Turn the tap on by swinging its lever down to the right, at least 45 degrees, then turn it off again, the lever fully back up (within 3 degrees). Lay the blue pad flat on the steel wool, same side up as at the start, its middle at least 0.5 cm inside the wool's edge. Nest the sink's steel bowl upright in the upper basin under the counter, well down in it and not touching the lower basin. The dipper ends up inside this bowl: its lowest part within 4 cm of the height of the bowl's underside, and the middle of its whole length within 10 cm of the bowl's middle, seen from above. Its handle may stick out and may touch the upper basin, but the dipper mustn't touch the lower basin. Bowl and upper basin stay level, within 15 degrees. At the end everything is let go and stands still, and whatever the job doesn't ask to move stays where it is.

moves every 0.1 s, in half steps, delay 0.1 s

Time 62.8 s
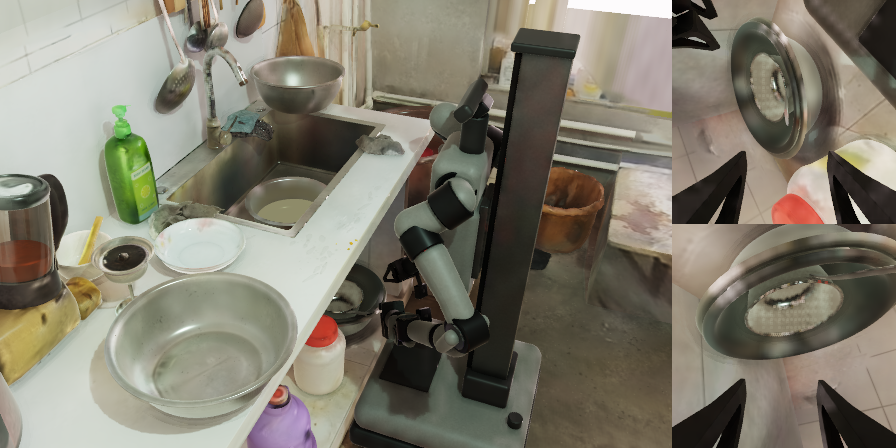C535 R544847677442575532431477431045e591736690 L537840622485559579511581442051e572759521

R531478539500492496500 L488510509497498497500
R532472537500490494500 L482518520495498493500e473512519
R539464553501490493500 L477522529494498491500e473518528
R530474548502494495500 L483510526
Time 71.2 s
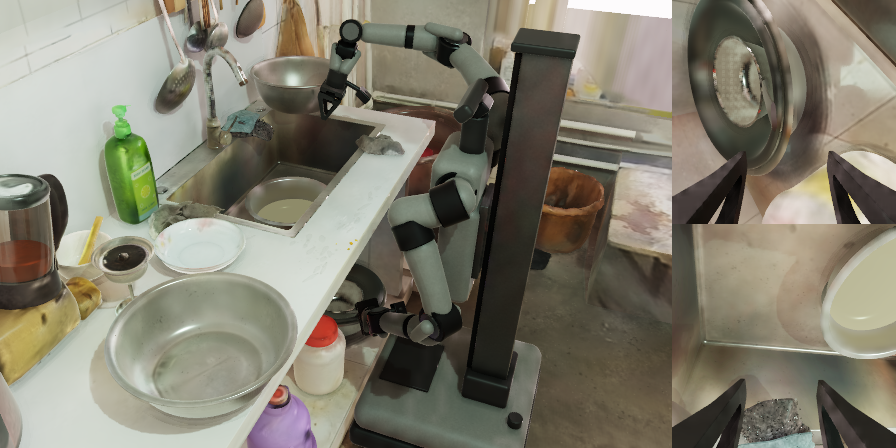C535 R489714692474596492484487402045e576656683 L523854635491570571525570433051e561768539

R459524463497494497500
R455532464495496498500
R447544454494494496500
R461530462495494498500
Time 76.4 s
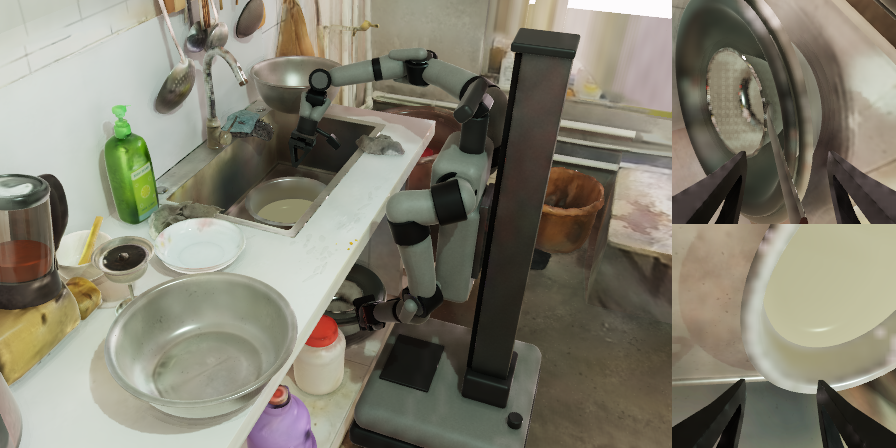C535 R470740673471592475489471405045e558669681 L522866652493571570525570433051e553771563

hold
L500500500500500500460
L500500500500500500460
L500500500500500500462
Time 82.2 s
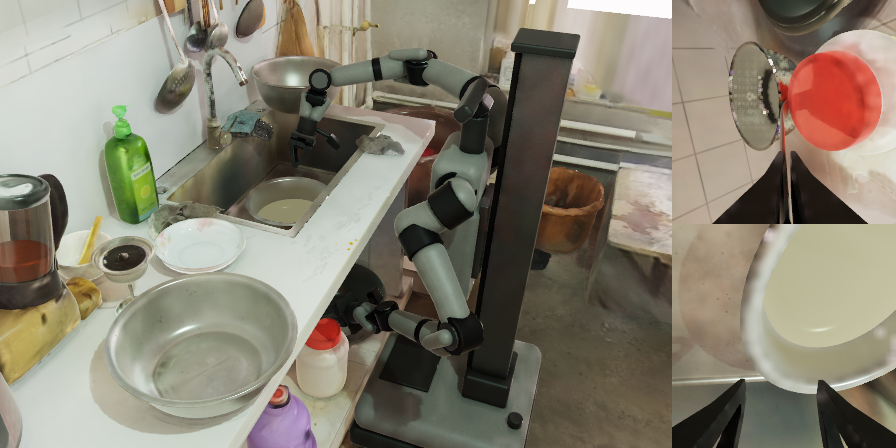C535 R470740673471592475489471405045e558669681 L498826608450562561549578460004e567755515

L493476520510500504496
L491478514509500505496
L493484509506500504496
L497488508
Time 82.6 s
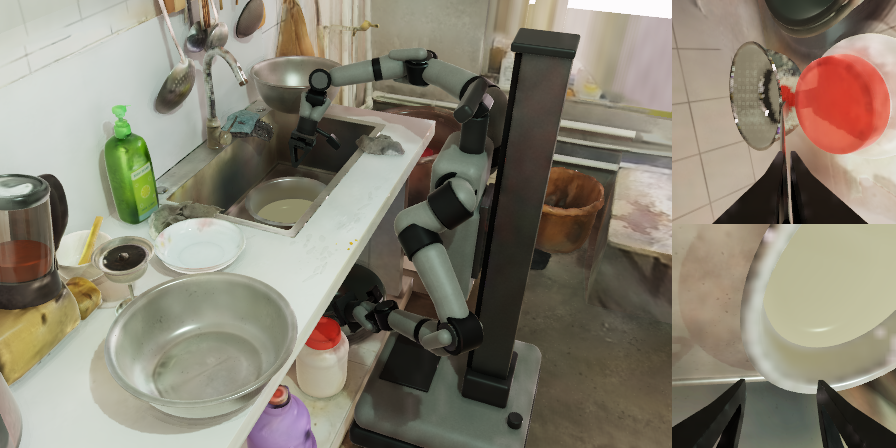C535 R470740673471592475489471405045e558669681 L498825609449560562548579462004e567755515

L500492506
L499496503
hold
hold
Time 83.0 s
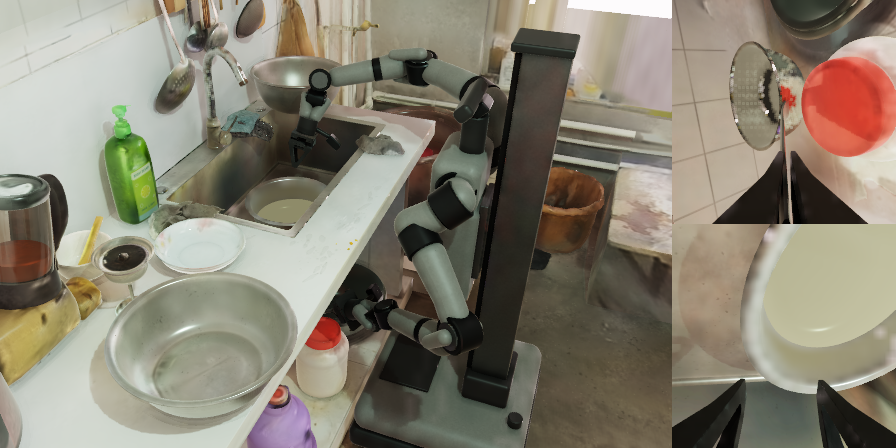C535 R470740673471592475489471405045e558669681 L498824610449559563547580463004e567755515

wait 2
R505528502
R509554505
R512574508
R511568511
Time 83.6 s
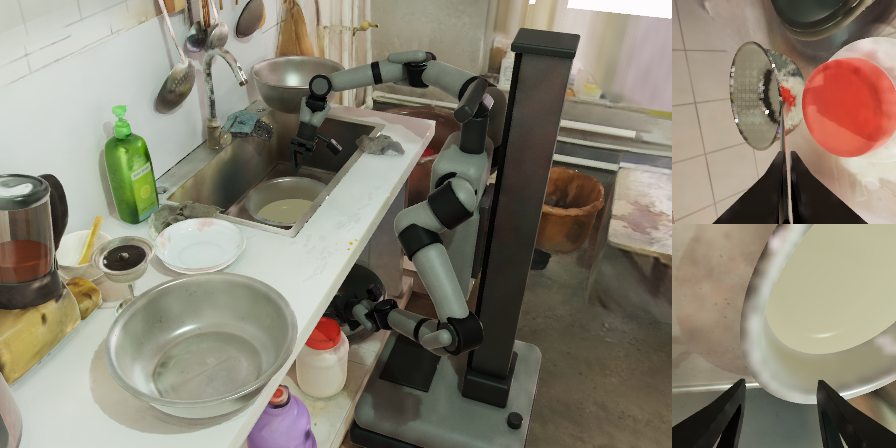C535 R470746673471592475490471405045e558671682 L498823610449558563547580463004e567755515

R506546509
R503536503
R501532502
R502532499
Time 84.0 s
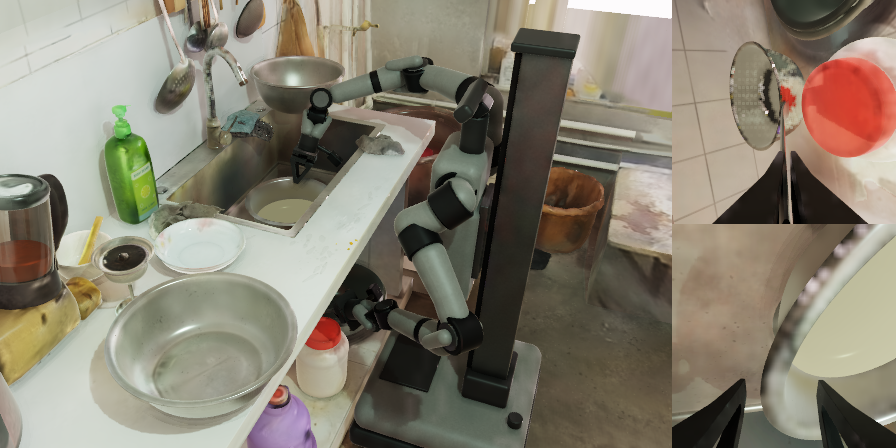C535 R470755675471592475489471405045e557675684 L498824610449558563547580463004e567755515

R501528497
R501516497
R499514498
R498514501
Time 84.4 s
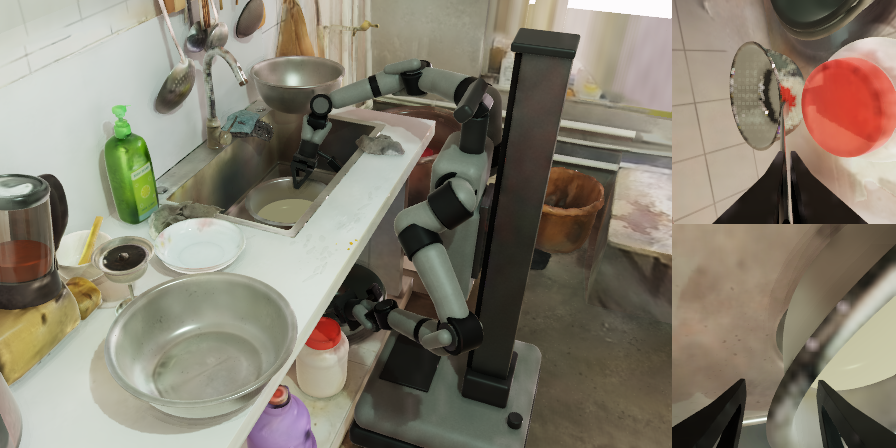C535 R470759674471592475489471405045e556678684 L498824610449558563547580463004e567755515

R497518497
R496518495
R497516499
R499508503
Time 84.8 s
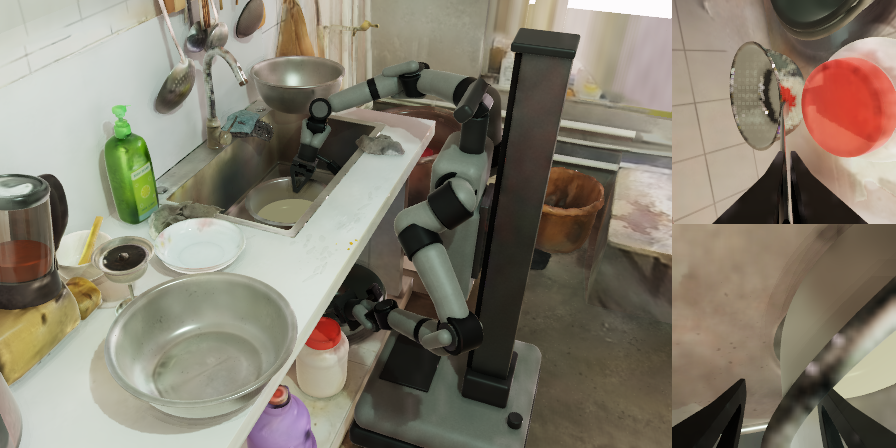C535 R470762673471592475490471405045e555679684 L498824610449558563547580463004e567755515

R500504504
hold
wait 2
R501502502500500500460
R501502502500500500460
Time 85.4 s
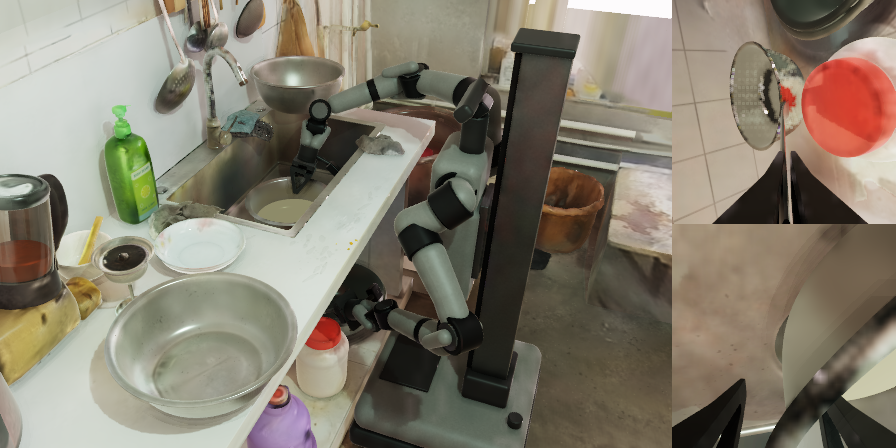C535 R470762673471592475489471405038e555679684 L498824610449558563547580463004e567755515

R500502500500500500469
R501502502500500500490
R503502501500500500490
R503502501500500500490
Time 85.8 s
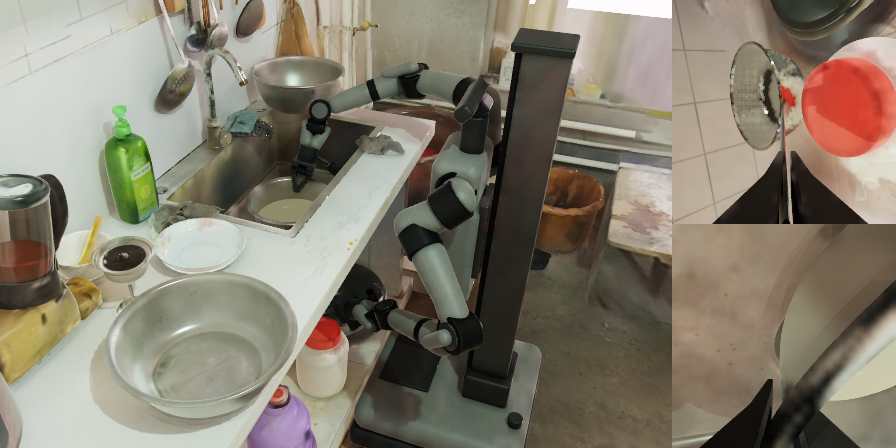C535 R470762673471592475490471405011e555679684 L498824610449558563547580463004e567755515

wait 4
R496480506495504498490
R491458510490508497490
R490434502489520500490
R485414489491528504490
R492404486496532506490
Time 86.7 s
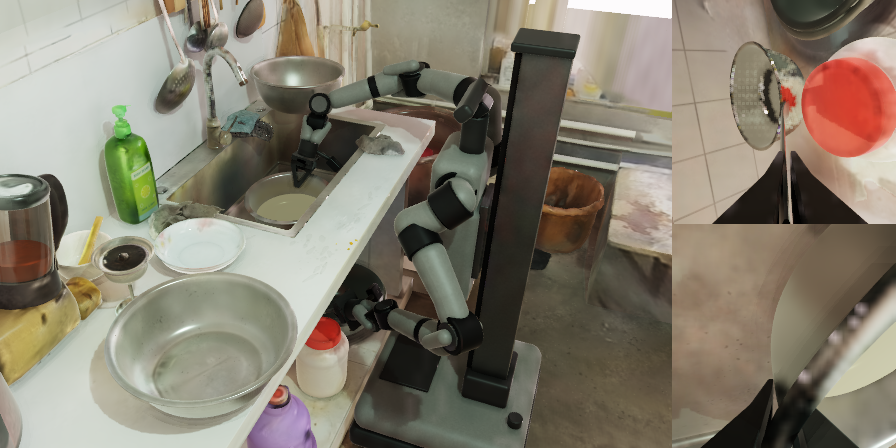C535 R470756674471592474477467409010e557675684 L498824610449558563547580463004e567755515

R497404486497536508491
R503402481499540507491
R507402484500540506491
R510400483501540508491
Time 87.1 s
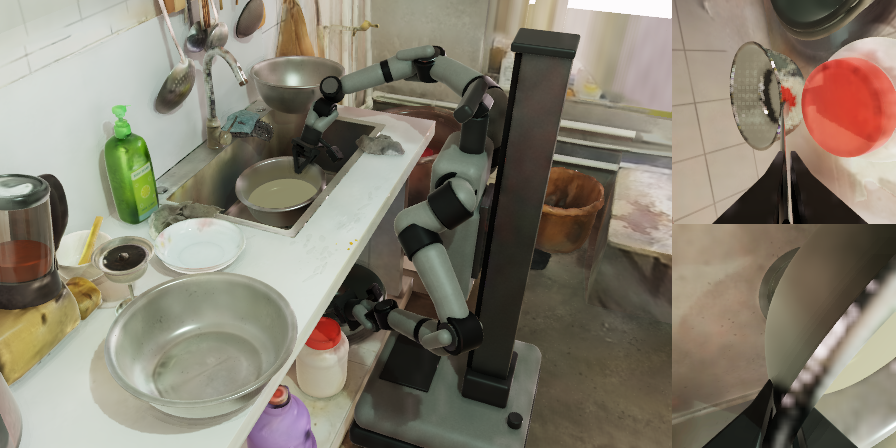C535 R472742672464592484453467418010e567665683 L498824610449558563547580463004e567755515

R513400484499540509491
R525398488499538509491
R534392493499538509491
R550386506498536512491
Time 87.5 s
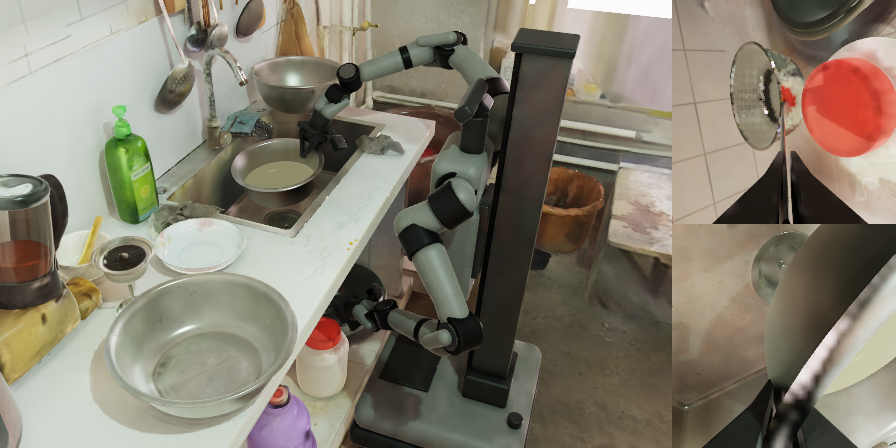C535 R477729670459591494435467431010e579656681 L498824610449558563547580463004e567755515

R560384515496532512491
R572392534493520514491
R575400543491510516491
R546434529494506511491
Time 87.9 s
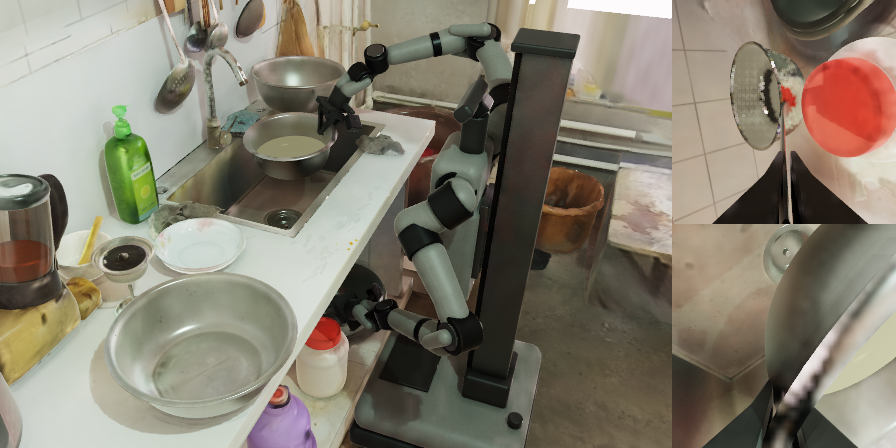C535 R492710675453588499427460445010e599650678 L498824610449558563547580463004e567755515

R514464507497504508491
R494482485
R495484487
R494482490
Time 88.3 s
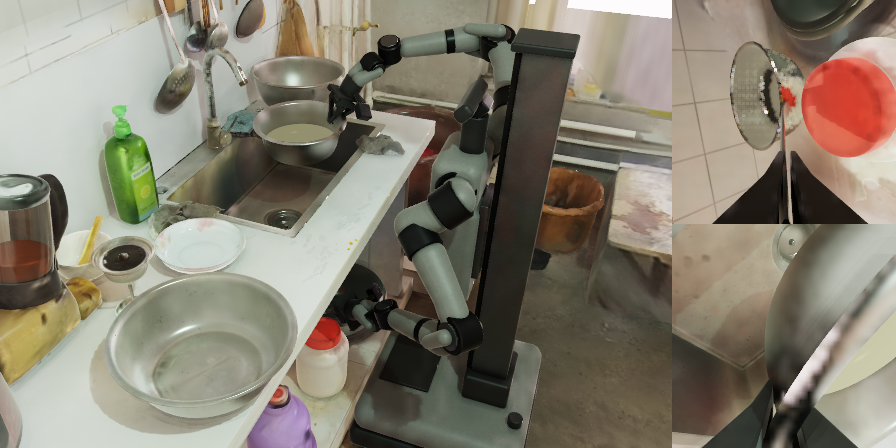C535 R495708678452588499425459447010e606651678 L498824610449558563547580463004e567755515

R494482490
R494482491
R495486493
R496490495
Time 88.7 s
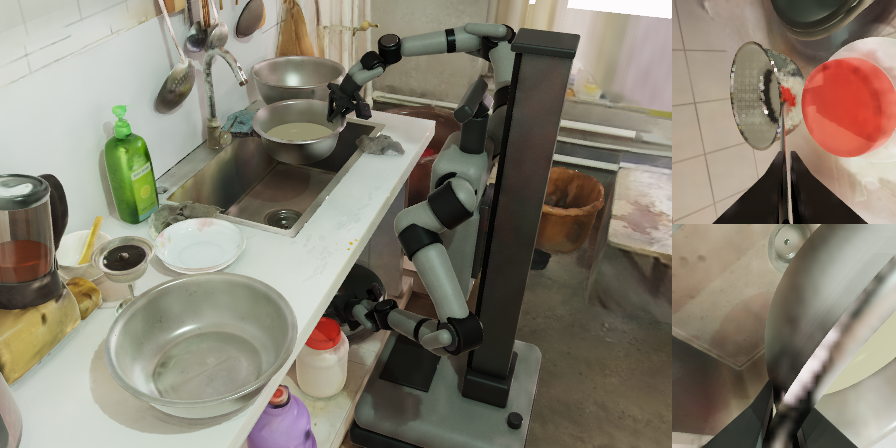C535 R495706677451587498426457447010e606651677 L498824610449558563547580463004e567755515

R499496496
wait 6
R521488515499498503491
R542474530495498504491
R558464548494500507491
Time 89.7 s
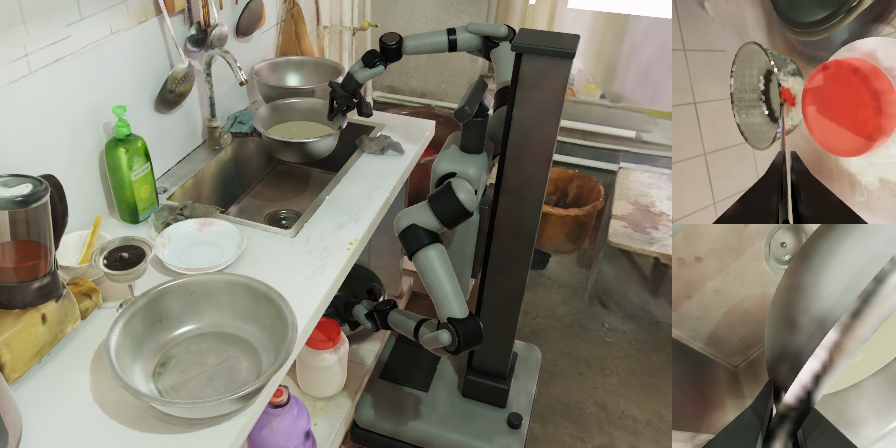C535 R498704676450586495429456445010e609651677 L498824610449558563547580463004e567755515

R541476544498502505491
R542482546497502503491
R550486549495498504491
R559480561494500507491
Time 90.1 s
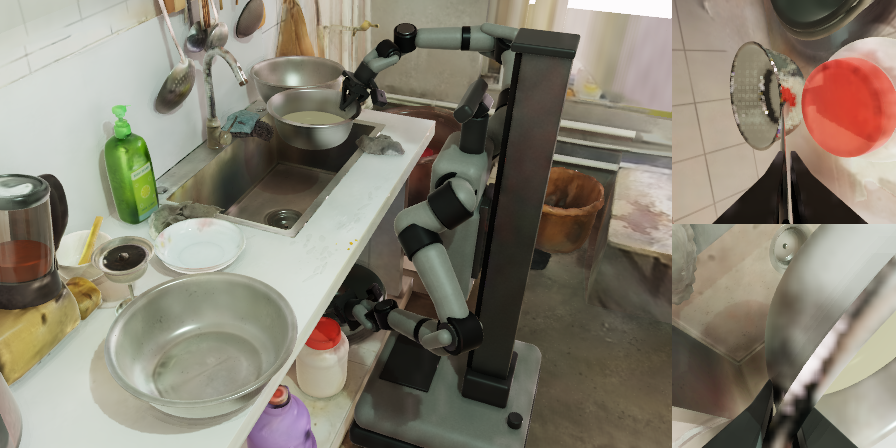C535 R505699682447585491432452445010e616653677 L498824610449558563547580463004e567755515

R542484550498504505491
R541486544497502503491
R549486547497498503491
R558484563496500506491
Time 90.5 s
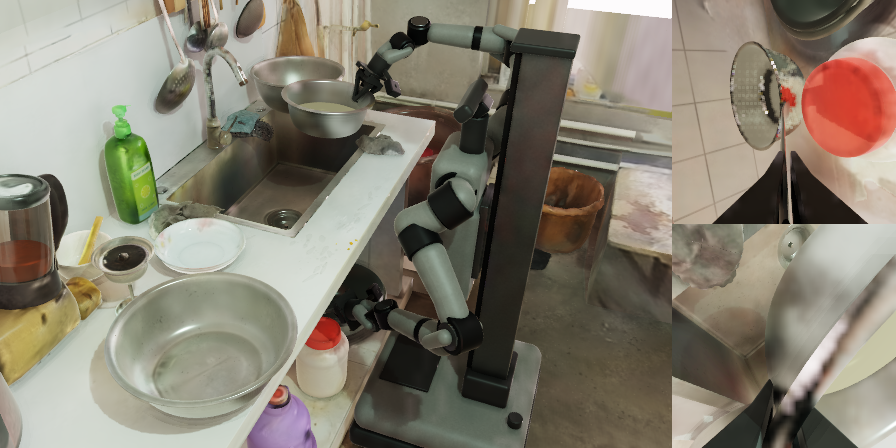C535 R514696689445582488434448445010e623656676 L498824610449558563547580463004e567755515

R542492550497504503491
R541496544496504501491
R547496548496502501491
R558492563495504504491
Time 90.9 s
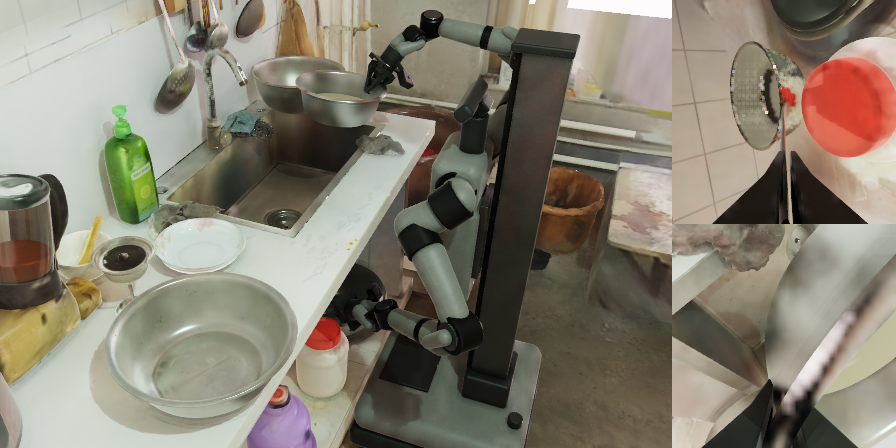C535 R524692698442580485437444446010e627659676 L498824610449558563547580463004e567755515

R542496550497506503491
R542500546496508501491
R548500550496508501491
R558500563497512503491
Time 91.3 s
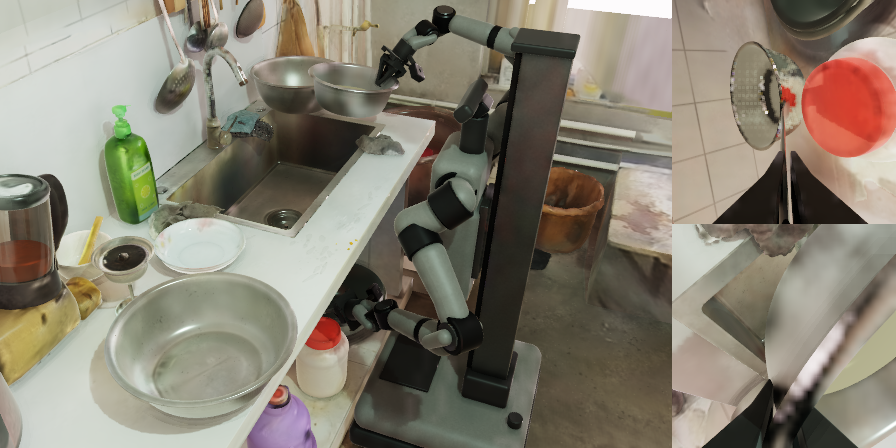C535 R531691706440579485437442449010e630660675 L498824610449558563547580463004e567755515

R542502546499510503491
R541506542500512500491
R546506550500516500491
R559508567500520500491
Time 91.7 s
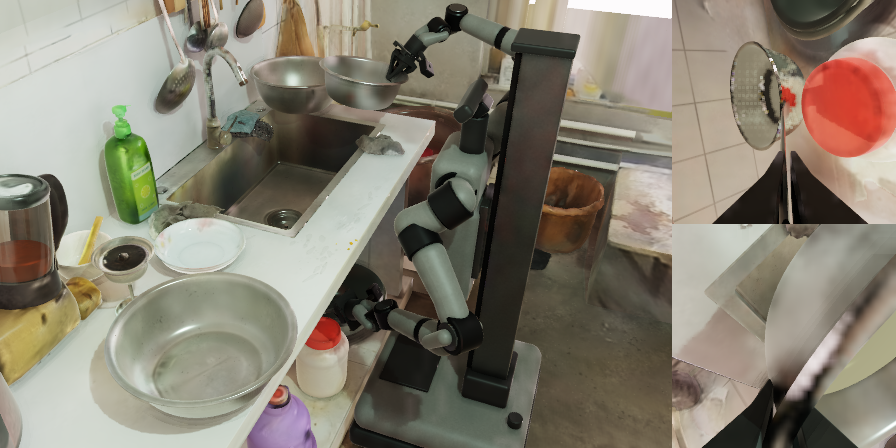C535 R540690716437577489434440455010e633662675 L498824610449558563547580463004e567755515

R545510549499516498491
R541514544499518498491
R546516550499522498491
R557520561499526498491
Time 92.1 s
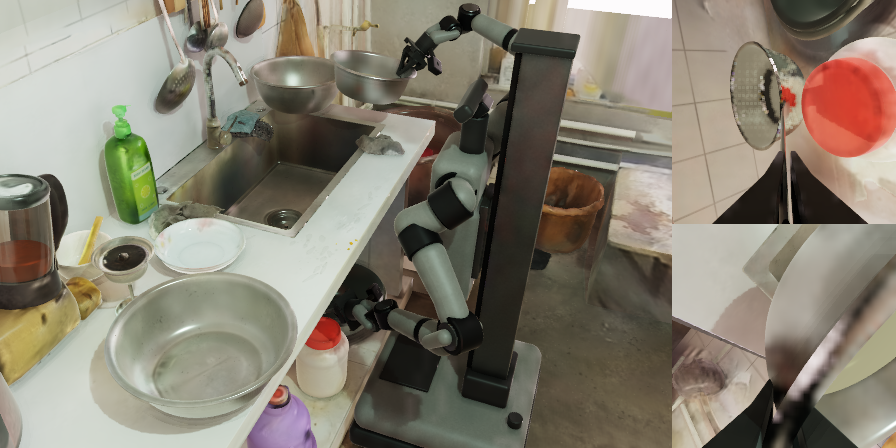C535 R547691723436577495430440461010e635664674 L498824610449558563547580463004e567755515

R545520549499522498491
R544524545499522498491
R548528550499526496491
R555532556499530496491
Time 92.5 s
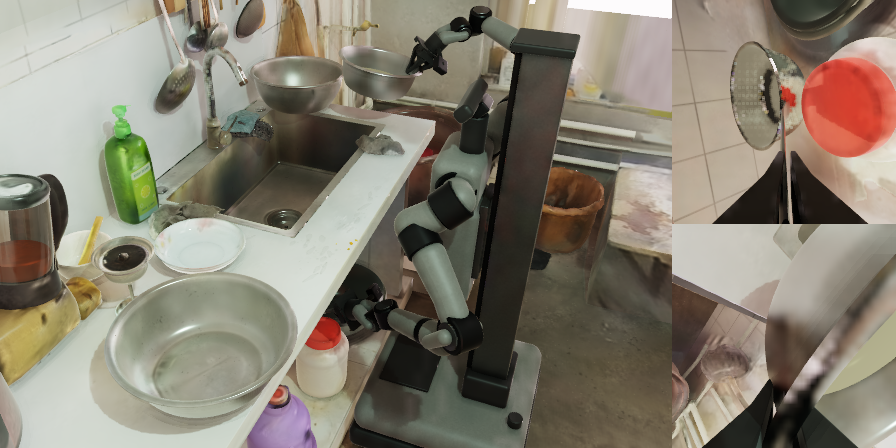C535 R556694734436577506425440473010e639666672 L498824610449558563547580463004e567755515

R559538556499530496491
R558540554499530498491
R556542555499530498491
R554546549497528499491
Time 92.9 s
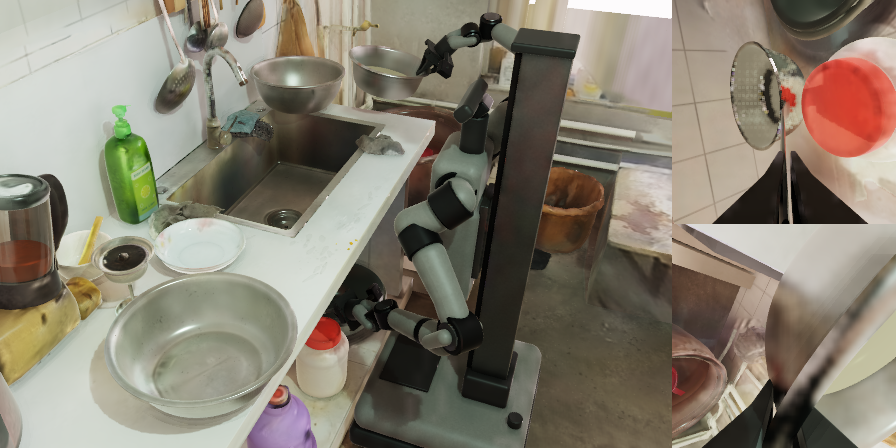C535 R566700744439578518420441488010e643669670 L498824610449558563547580463004e567755515

R553550546497524499491
R555554545495524498491
R543544532497518497491
R539546527497516499491
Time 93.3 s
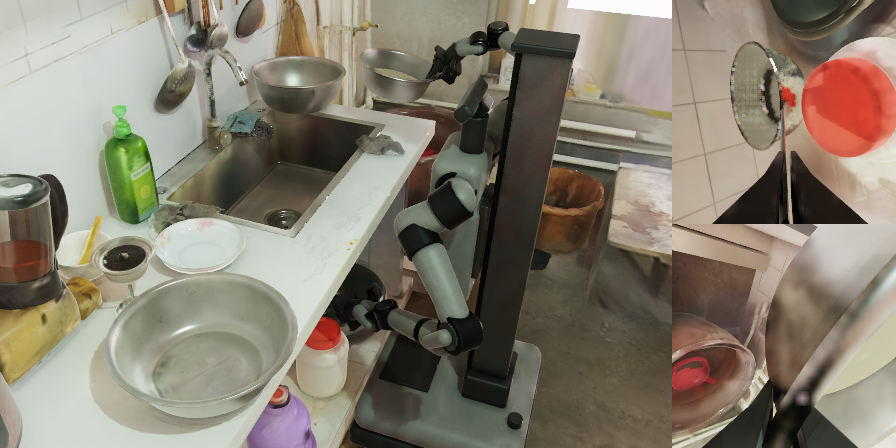C535 R573707751442578524420440500010e644671669 L498824610449558563547580463004e567755515

R542552530496516500491
R555564534495518498491
R545550527497514497491
R540550519497512497491
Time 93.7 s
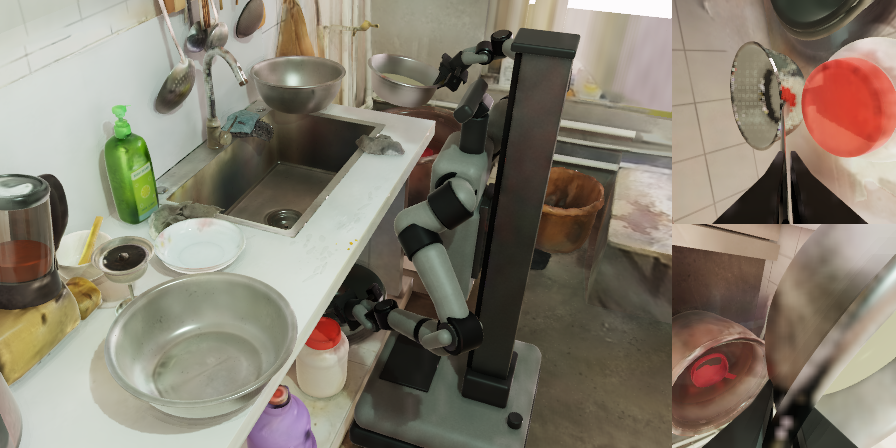C535 R580715756444578528421439508010e644671669 L498824610449558563547580463004e567755515

R543554522496512500491
R553570524495514498491
R543556517496512495491
R533552508498508494491
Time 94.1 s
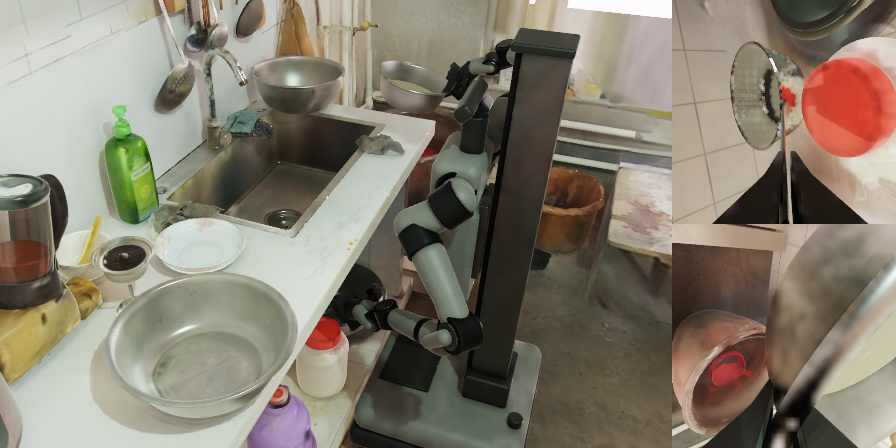C535 R589727760446578531422440517010e643671670 L498824610449558563547580463004e567755515

R534552510499508498491
R549572510497512493491
R543558506496510491491
R537550500497508493491
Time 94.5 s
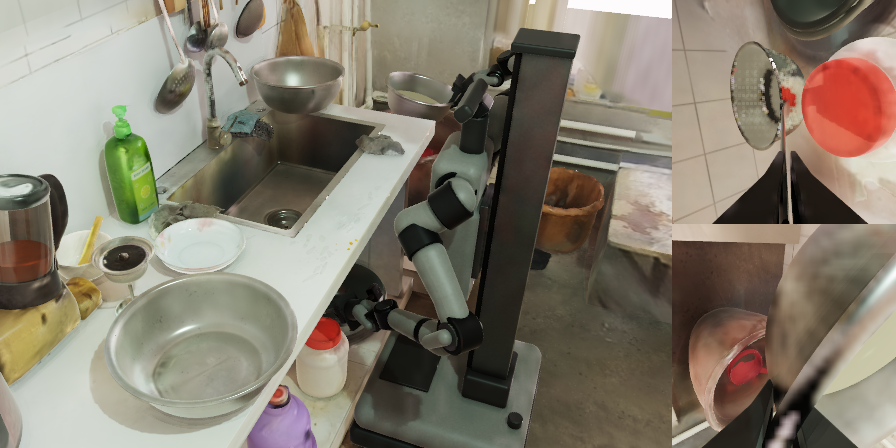C535 R595737761449579533423441523010e642671670 L498824610449558563547580463004e567755515

R535552501500508496491
R550574495498510490491
R540558493496506491491
R534550488499506492491e493490503
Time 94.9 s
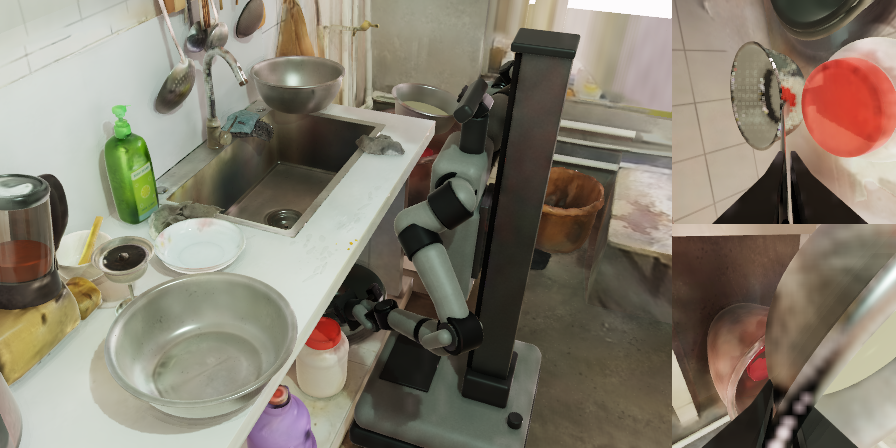C535 R601745761452580535423442527010e641671671 L498824610449558563547580463004e567755515

R533550487503508490491
R552570473499512487491
R552560475496510489491
R546550475500508489491e499490496
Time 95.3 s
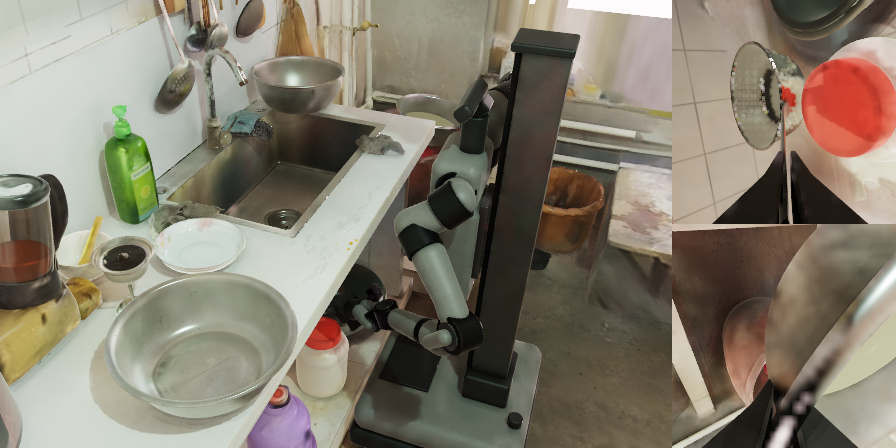C535 R606754759458582538422445531010e641670670 L498824610449558563547580463004e567755515

R537548474503508490491e498488494
R546566458499510486491
R550554465497510486491
R543544463499506487491
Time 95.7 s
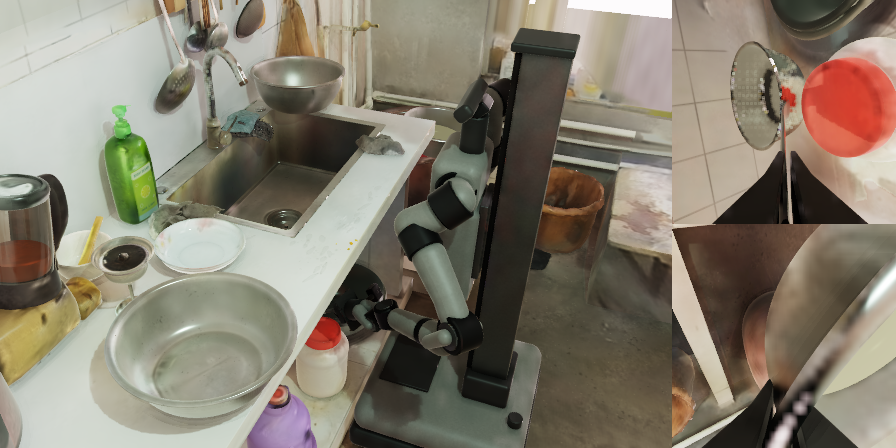C535 R614764753466584542421450536010e641669669 L498824610449558563547580463004e567755515

R537542459502506488491e501488491
R543556442499506487491e495486493
R546544454497506486491
R538532455499504487491
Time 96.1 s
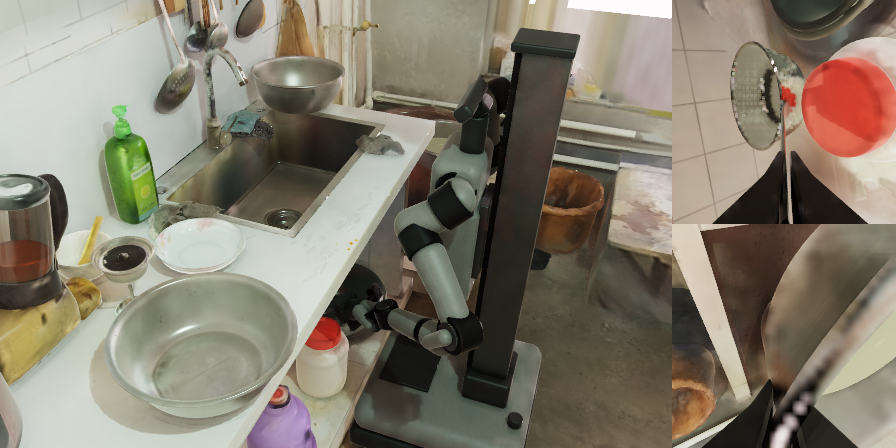C535 R618771747471585544419454537010e642668667 L498824610449558563547580463004e567755515

R532532444500500489491
R535542426496500489491e499486486
R534532445496502491491e490484497
R529522443496496491491
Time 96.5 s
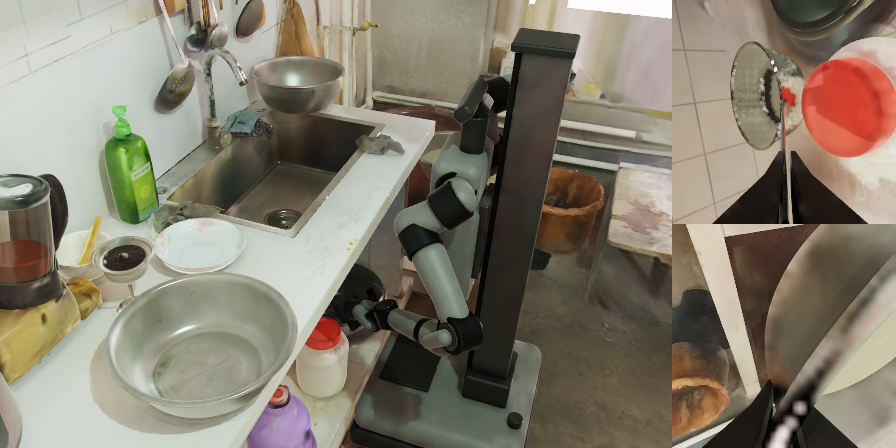C535 R623778735477587543417459538010e644666664 L498824610449558563547580463004e567755515

R518514437498492494491
R519518419496492495491
R522516442498496494491
R517512439493492494491e495484487
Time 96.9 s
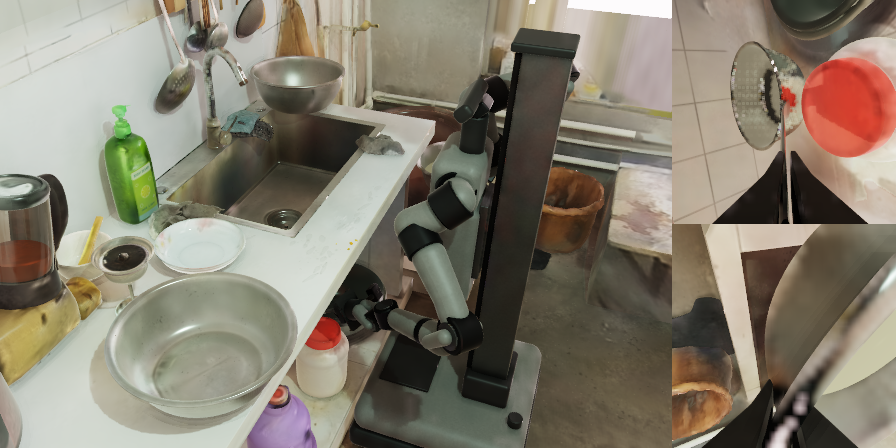C535 R623779726476588542415460534010e644665660 L498824610449558563547580463004e567755515

R503508432494484496491e494482485
R496508420492480497491
R505508438494488496491
R500508440492486497491
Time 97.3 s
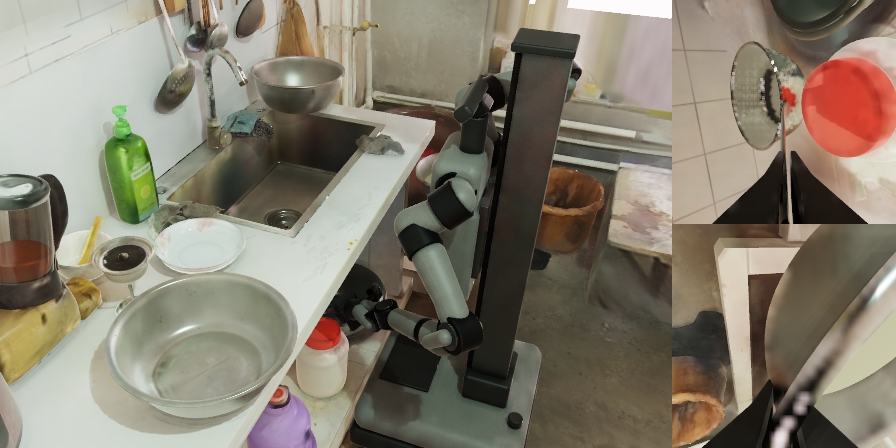C535 R622780713473589536411463526010e644662657 L498824610449558563547580463004e567755515

R487510430490478497491
R476510424489474500491
R470514430491472499491
R465516434492470497491
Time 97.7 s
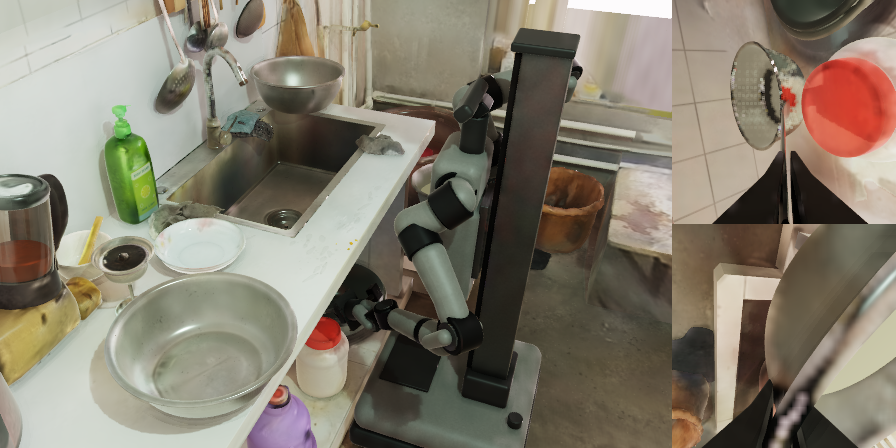C535 R616781703467590527408463511010e643660656 L498824610449558563547580463004e567755515

R468516446492476497491
R460522454493474499491
R456528455492470497491
R455524458493472499491
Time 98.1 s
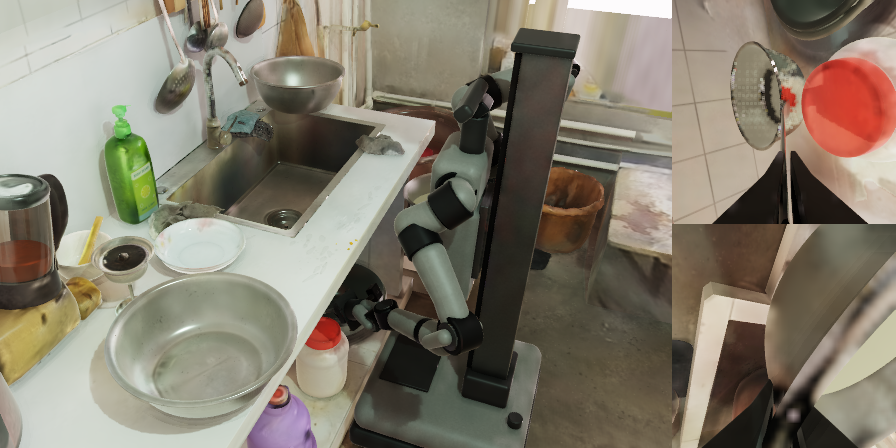C535 R609784695464591519407464498010e642661658 L498824610449558563547580463004e567755515

R451528464496472500491
R451536468497470499491
R452536467497472497491
R454538476500472500491e438520583
